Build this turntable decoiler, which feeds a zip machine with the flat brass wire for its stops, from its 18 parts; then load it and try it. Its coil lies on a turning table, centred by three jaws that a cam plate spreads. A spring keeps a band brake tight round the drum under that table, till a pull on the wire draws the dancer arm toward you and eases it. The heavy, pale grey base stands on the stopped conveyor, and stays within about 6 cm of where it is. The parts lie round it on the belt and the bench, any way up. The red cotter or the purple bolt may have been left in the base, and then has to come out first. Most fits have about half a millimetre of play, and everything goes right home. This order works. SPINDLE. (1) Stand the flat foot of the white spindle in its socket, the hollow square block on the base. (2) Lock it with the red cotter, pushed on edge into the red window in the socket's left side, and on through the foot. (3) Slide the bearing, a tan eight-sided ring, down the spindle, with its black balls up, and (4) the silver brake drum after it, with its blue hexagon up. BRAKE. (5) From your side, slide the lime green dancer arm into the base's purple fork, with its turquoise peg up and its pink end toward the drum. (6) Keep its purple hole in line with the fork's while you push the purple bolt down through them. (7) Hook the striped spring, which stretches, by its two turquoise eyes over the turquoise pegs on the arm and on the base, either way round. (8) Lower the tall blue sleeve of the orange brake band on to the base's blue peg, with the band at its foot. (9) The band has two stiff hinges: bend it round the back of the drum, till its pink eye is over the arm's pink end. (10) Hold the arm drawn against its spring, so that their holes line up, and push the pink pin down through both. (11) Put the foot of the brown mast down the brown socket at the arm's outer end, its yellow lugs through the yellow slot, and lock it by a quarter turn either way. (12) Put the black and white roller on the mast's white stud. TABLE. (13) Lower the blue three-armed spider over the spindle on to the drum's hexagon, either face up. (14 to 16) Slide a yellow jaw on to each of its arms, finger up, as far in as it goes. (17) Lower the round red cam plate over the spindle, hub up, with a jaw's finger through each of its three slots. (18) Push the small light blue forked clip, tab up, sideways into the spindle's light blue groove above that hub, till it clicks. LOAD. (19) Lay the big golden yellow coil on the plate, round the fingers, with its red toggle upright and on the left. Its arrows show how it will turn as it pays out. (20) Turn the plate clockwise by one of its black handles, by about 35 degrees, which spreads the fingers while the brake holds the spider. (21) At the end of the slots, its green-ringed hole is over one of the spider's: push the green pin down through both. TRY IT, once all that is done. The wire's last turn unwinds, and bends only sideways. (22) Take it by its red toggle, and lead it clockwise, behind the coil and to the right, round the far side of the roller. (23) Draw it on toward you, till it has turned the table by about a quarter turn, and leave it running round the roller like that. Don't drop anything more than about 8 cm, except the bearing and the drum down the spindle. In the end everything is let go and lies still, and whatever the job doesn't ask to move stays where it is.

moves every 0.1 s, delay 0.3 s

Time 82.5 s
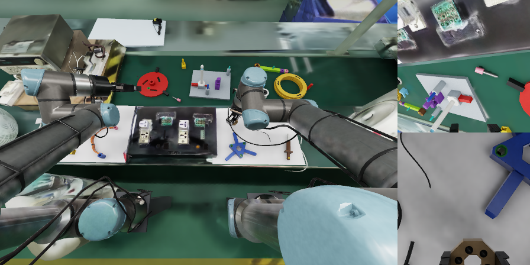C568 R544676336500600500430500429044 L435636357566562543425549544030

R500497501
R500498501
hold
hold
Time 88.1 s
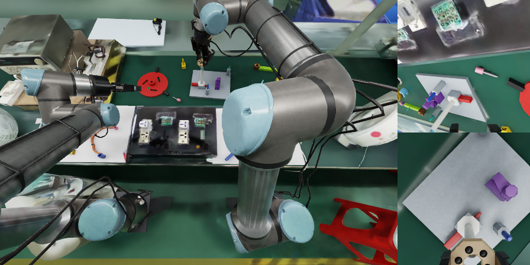C568 R503643401499600500564500423044 L435636357566562543425549544030

R500502499
R501501499
hold
hold
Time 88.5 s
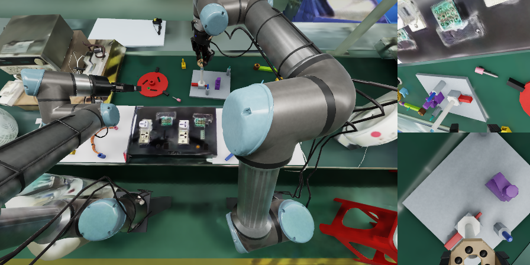C568 R503644401499600500564501423044 L435636357566562543425549544030

hold
hold
hold
hold
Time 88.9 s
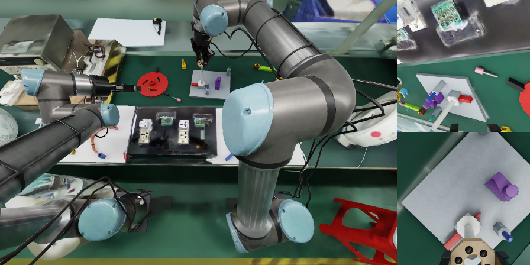C568 R503644401499600500564500423044 L435636357566562543425549544030

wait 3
R500504501
R500507501
R500510501
R500513500
R500515500
R500517500
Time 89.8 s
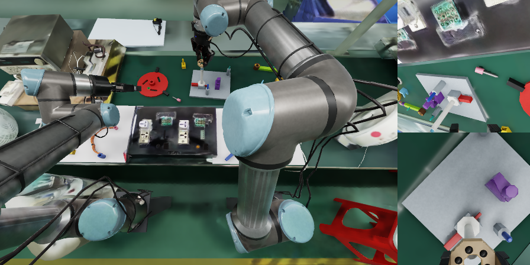C568 R503644401499600500564501423044 L435636357566562543425549544030

R500518500
R500518500
R500517500
R500516500
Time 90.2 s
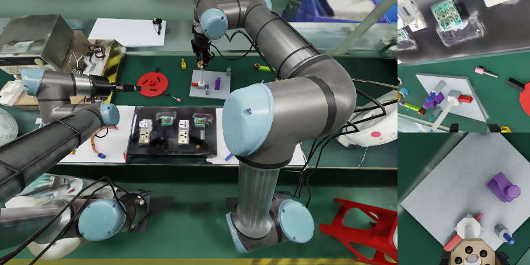C568 R503647401499600501564501423044 L435636357566562543425549544030

R500516500
R500515500
R500514500
R500513500
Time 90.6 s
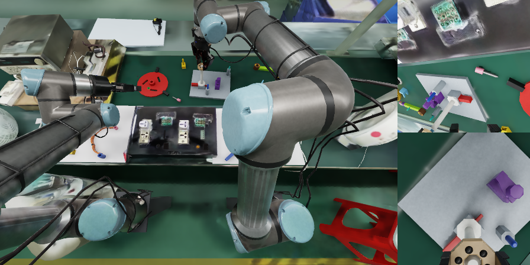C568 R503650401499600501564501423044 L435636357566562543425549544030

R499512500
R500511500
R500510500
R500510500
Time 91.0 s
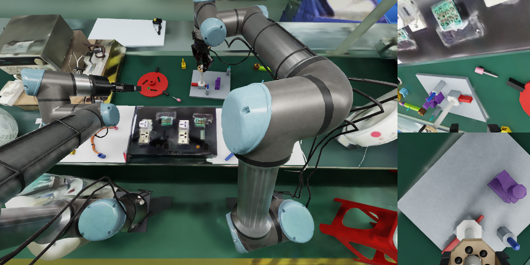C568 R503653401499600501564501423044 L435636357566562543425549544030

R500509500
R500508500
R499508500
R499507500
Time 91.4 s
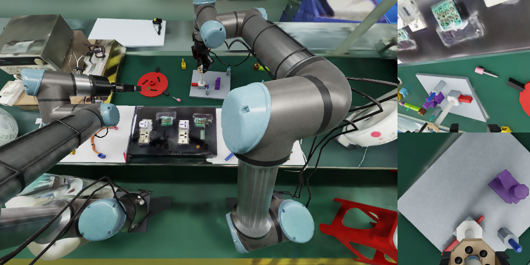C568 R503654401499600501564501423044 L435636357566562543425549544030

R500507500
R500507500
R500508499
R500508500
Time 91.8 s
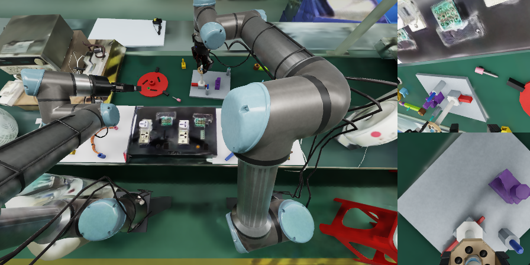C568 R503655402499600501564501423044 L435636357566562543425549544030

R500508500
R500508500
R500507500
R500507500
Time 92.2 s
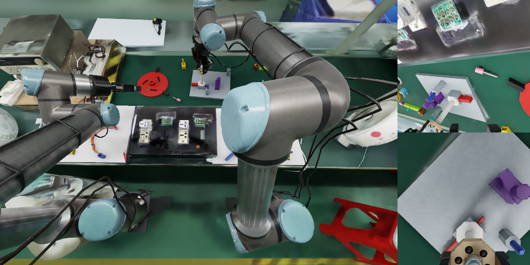C568 R503656401499600501564501423044 L435636357566562543425549544030

R500506500
R500505500
R500504499
R499504499
